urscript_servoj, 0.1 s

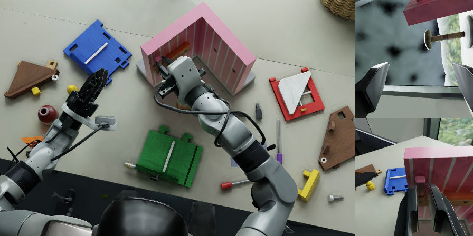R joints -61 -31 45 3 61 26 -3, 388 68 171, 61 75 -24, 77 -63 -1, 11. L joints -6 70 -28 -14 41 11 33, 337 182 172, 89 -39 22, 30 16 -94, 82. Camera 77 -32 936, 25 5 -97, 20 -98 0
servoj([-1.0620, -0.5443, 0.7884, 0.0538, 1.0690, 0.4603, -0.0447]) # right
rq_move(221) # right
servoj([-0.1107, 1.2253, -0.4928, -0.2433, 0.7171, 0.1976, 0.5676]) # left
rq_move(5) # left

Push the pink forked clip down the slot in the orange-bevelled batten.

rq_move(255) # right
servoj([-0.1960, 1.1814, -0.5494, -0.2683, 0.7591, 0.1935, 0.4687]) # left
rq_move(1) # left
